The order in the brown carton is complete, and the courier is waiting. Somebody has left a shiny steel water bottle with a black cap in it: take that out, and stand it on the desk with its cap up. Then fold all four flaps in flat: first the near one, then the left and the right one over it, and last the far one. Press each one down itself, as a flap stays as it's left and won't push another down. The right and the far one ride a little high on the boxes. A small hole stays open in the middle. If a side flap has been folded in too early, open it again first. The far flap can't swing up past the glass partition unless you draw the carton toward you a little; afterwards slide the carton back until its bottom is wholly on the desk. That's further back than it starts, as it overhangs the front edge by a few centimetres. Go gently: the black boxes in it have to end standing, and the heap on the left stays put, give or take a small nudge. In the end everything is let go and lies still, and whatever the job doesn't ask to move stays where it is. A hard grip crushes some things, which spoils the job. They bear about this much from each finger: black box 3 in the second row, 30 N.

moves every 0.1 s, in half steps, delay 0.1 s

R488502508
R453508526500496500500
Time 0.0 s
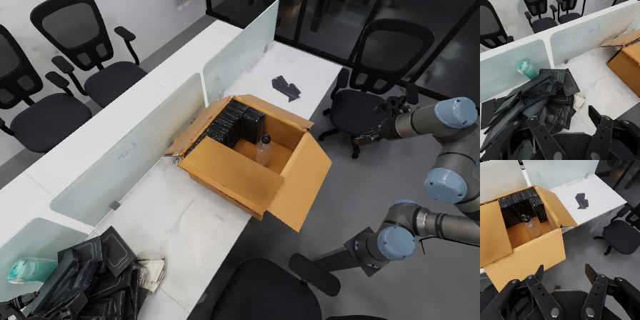C559 R614673382476588540586500552087 L385673249476588542587500550087

R403518553502492501500
R344534581502488501500
R285556602503484503500
R318550585502486501500
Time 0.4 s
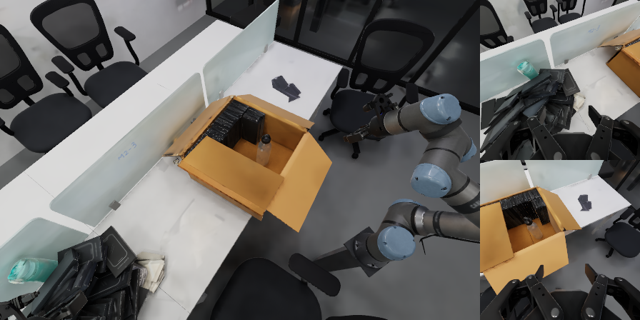C559 R604675388474588539584500554087 L385673249476588542587500550087

R286572589504484501500
R260596588504482501500
R305582568504484501500
R283606565503484503500
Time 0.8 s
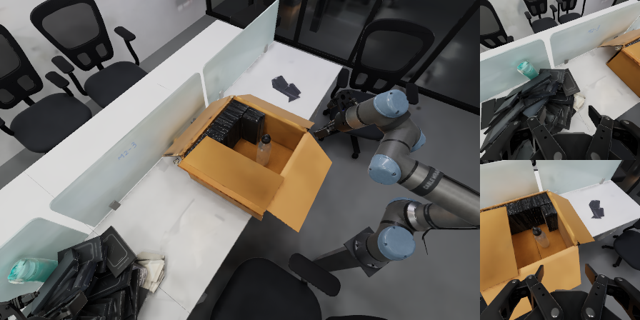C559 R578683399471588539581500559087 L385673249476588542587500550087

R278624555503482503500
R325602541502486501500
R325612532502486501500
R347606523502488501500
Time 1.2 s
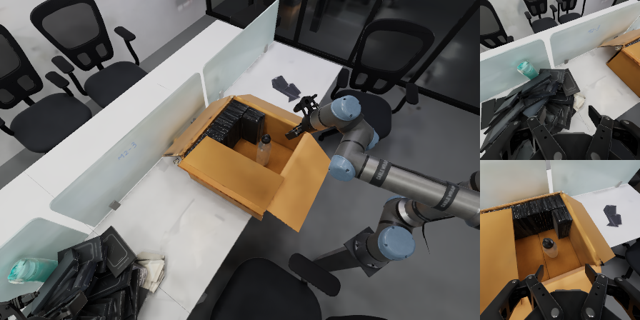C559 R554696406468587537576500564087 L385673249476588542587500550087

R374590517502490501500
R411564510502492501500
R445540505
R470520503
